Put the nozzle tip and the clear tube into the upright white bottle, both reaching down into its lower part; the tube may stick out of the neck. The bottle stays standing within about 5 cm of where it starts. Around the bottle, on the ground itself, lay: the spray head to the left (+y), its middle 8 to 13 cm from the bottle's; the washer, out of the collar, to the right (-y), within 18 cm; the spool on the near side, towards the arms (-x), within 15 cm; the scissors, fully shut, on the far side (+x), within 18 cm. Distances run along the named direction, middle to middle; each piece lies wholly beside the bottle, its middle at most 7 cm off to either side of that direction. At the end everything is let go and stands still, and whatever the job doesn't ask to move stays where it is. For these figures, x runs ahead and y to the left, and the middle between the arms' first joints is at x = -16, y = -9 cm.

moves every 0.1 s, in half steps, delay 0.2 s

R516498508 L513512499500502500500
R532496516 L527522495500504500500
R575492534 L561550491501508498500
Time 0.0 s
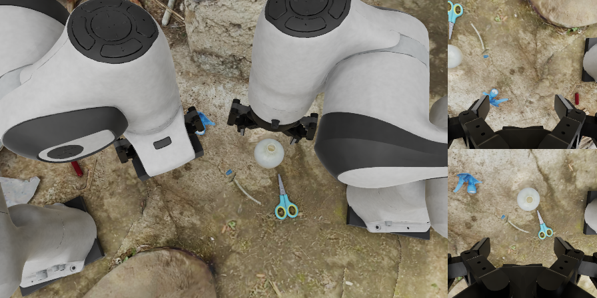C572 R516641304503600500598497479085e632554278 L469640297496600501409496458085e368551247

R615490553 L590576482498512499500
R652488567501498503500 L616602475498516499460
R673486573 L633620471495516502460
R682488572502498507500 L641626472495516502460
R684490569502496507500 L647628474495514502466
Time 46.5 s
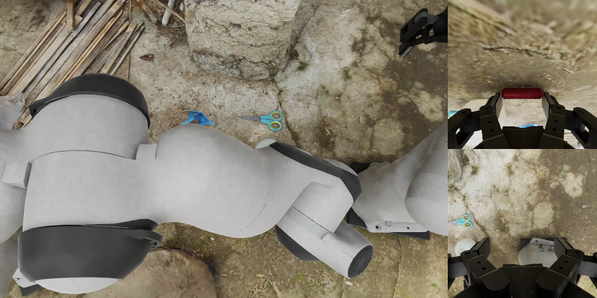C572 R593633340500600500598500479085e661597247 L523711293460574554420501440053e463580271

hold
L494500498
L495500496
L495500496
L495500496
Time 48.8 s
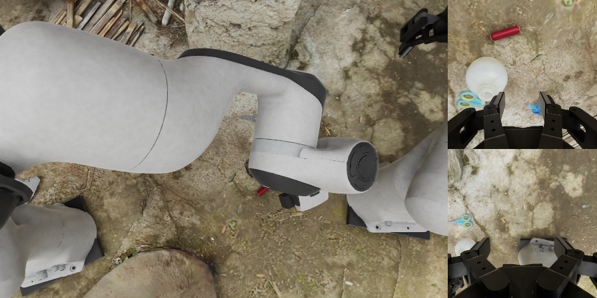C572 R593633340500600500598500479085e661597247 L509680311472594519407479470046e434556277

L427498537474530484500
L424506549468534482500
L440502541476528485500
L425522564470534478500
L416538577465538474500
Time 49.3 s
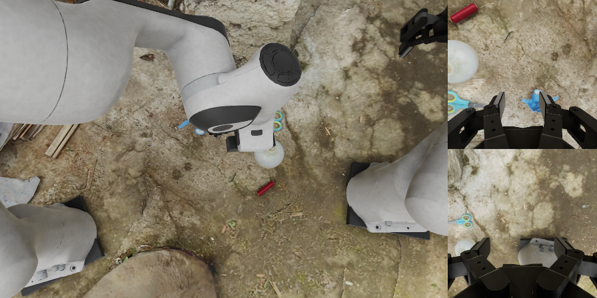C572 R593633340500600500598500479085e661597247 L496681321481598501402481491046e421551278

L427536563472530477500
L431562560476526478500
L443586549480526480500
L463592531485522484500
L475590522490516488500
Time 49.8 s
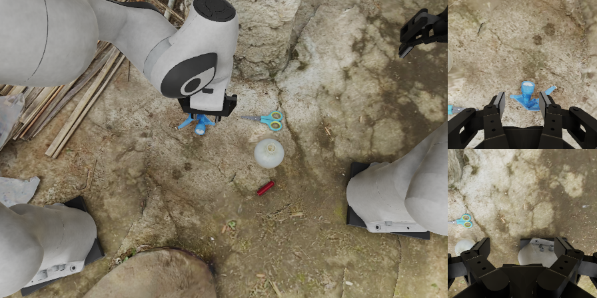C572 R593633340500600500598500479085e661597247 L483689333493598484401495511046e419551284

L489562511496510492500
L500532504500506496500
L507508505
L508496507
L510492508
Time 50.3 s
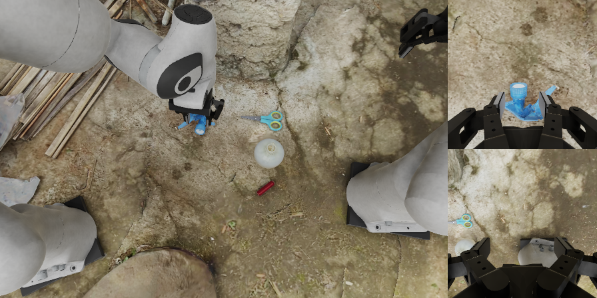C572 R593633340500600500598500479085e661597247 L478701335495597478401499517046e422555292

L508494507
L505496504
L504496501
hold
hold
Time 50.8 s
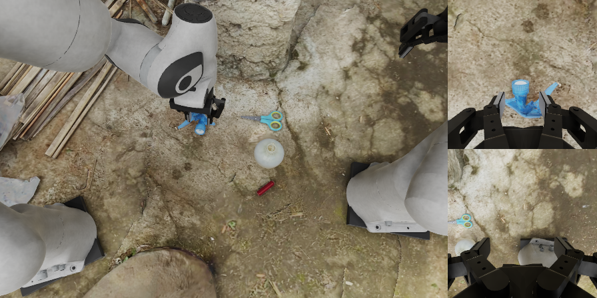C572 R593633340500600500598500479085e661597247 L479700336496598479402500518046e422555292

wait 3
L496498499
L496500499
L494500498
L494500498
L495510496
L495520492
L496538488
L497556486500502500500
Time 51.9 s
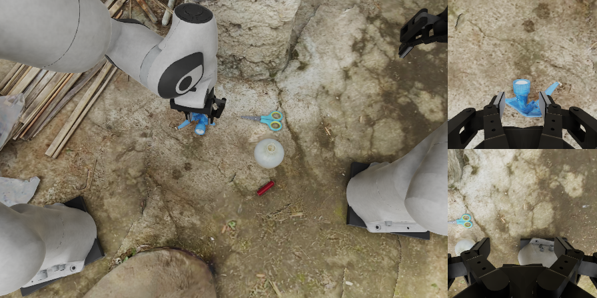C572 R593633340500600500598500479085e661597247 L479700336497598480402500518046e422556292

L499564487
L500564489
L502552494
L504538500
L505526504
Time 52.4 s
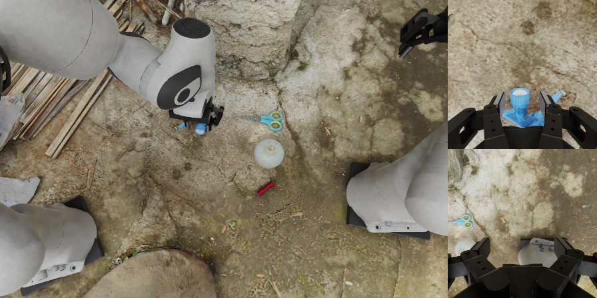C572 R593633340500600500598500479085e661597247 L478708333497598479402500518046e424557295

L504518506
L504514506
L504514506
L505514504
L505514504
L505512504500504500460
L504510506500504500460
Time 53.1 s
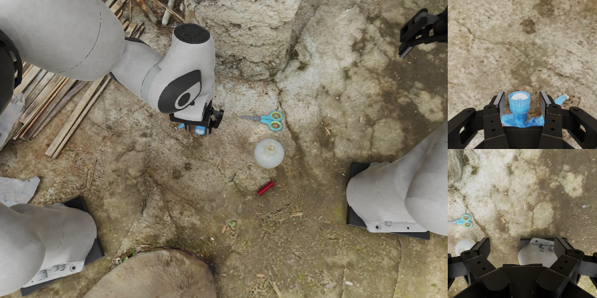C572 R593633340500600500598500479085e661597247 L478710333497598479402501518044e425559296

L504506506500502500460
L504502506502502501467
L502500505502500501471
L502500505500500500471
L503486503500498500471
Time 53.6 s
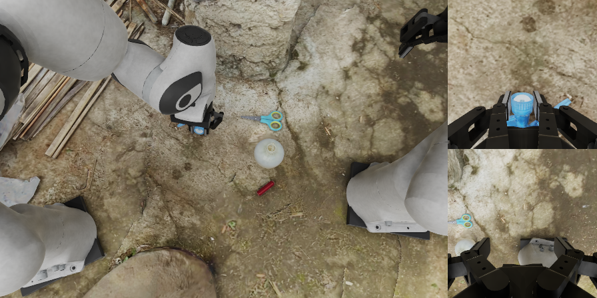C572 R593633340500600500598500479085e661597247 L479711333497598480402501520029e426559297

L504472501
L525440496504500501490
L544410491506500500490
L586392481511500500490
L617386471515498499490
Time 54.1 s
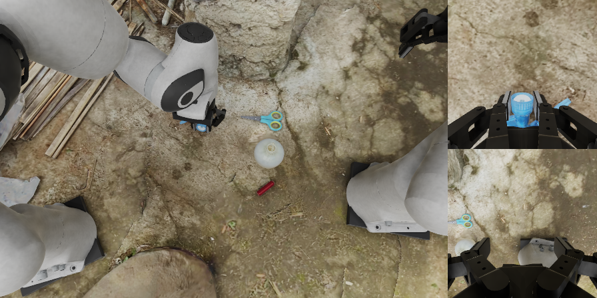C572 R593633340500600500598500479085e661597247 L482708335498598482402501521029e426559295

L646404465520498499490
L660428461520498499490
L665456464519498501490
L666478468517498500490
L669502476516496502490
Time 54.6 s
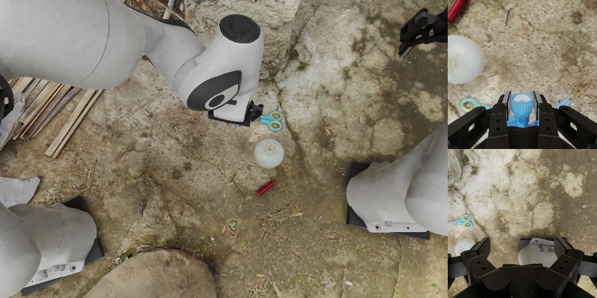C572 R593633340500600500598500479085e661597247 L513691331502600497403502523029e431559289

L672516481515496501490
L671536487516494502490
L670548491517494500490
L649562496522494500490
L629572497526494499490e605596475
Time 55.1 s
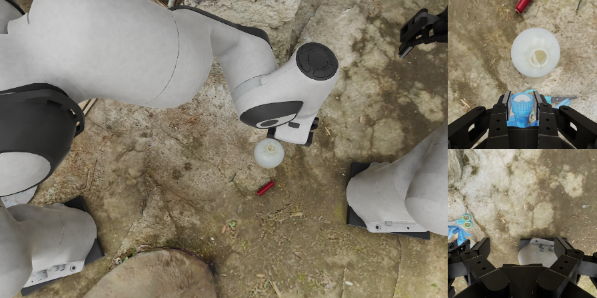C572 R593633340500600500598500479085e661597247 L544695325504600509403502524029e447569288

L588562503543494495490e585568444
L560544505557494489490
L535516504571496482490
L516492502579496478490
L504480500579496476490
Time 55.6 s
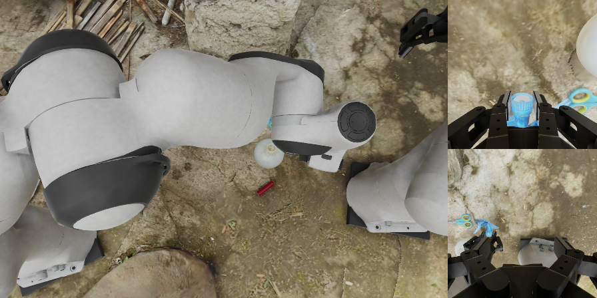C572 R593633340500600500598500479085e661597247 L559707326509591541403498525029e462581276

L494478498577494477490
L492486499561494480490
L490494503547494483490
L487496512528492489490
L486496520516490491490
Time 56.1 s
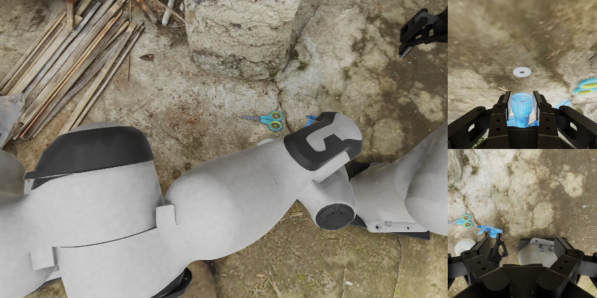C572 R593633340500600500598500479085e661597247 L560706323518566573403498526029e467586257

L489498524508490495490
L492502522504492495490
L496498518504492495490
L498496512502494494490
L499492508502494494490
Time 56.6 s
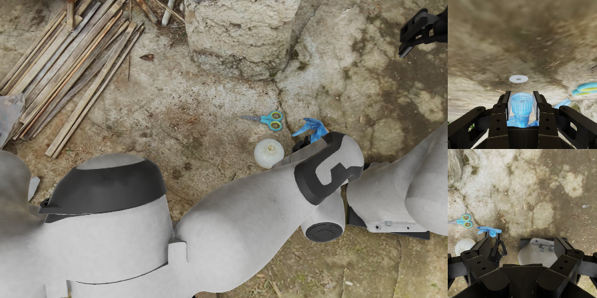C572 R593633340500600500598500479085e661597247 L559708325519562577403498525029e469590251

L499490508502494494490
L497490507502494494490
L497490507502494494490
L495490507501494496490
L496492505
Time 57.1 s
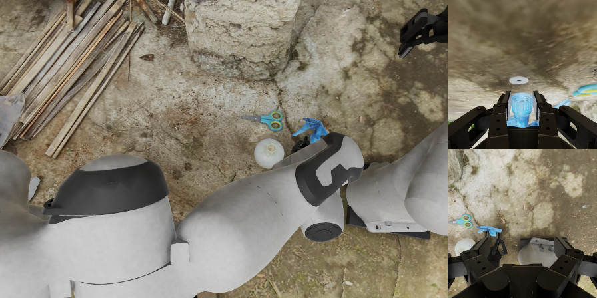C572 R593633340500600500598500479085e661597247 L559709325519561577403499524029e469591251

L497494503
L498496499
L496496499
L497498497
L497498497
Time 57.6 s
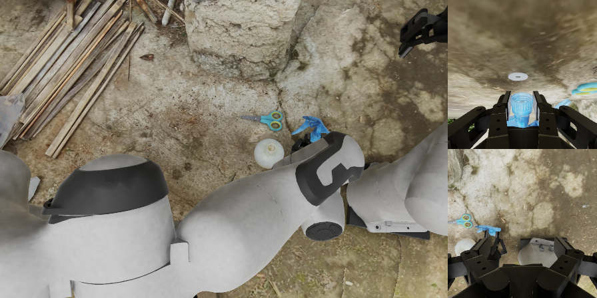C572 R593633340500600500598500479085e661597247 L559708326518560578403500523029e469590251

L497498497
L497498497
L497498497
L497498497
L497500497
L497500497
L495502496
L494502498
L491482496497500503490
L489462496495502507490
L469420491486510520490
L451386484477516532490
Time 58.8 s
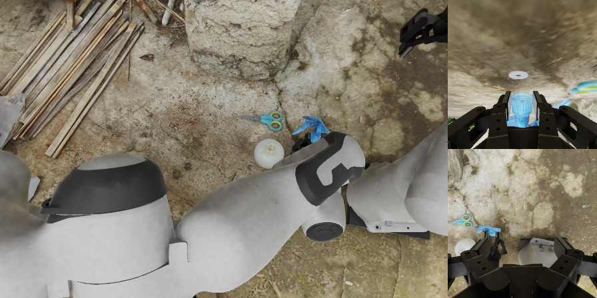C572 R593633340500600500598500479085e661597247 L559706326518560578403500523029e467587252

L412370473462526550490
L386370468453532557490
L397402472457530546490
L380428466453536546490
L404462471463530535490
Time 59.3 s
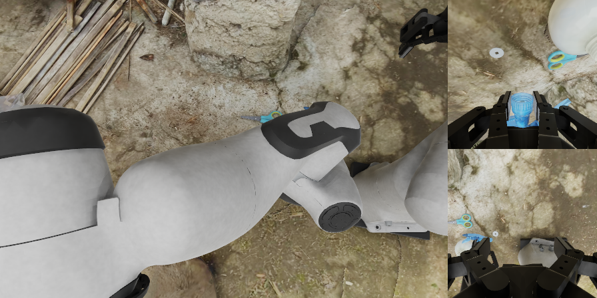C572 R593633340500600500598500479085e661597247 L547685322509578562410479539029e453568260

L390476463457536541490
L415486470467530532490
L399494467457538535490
L421496477466532523490
L401500474455538528490
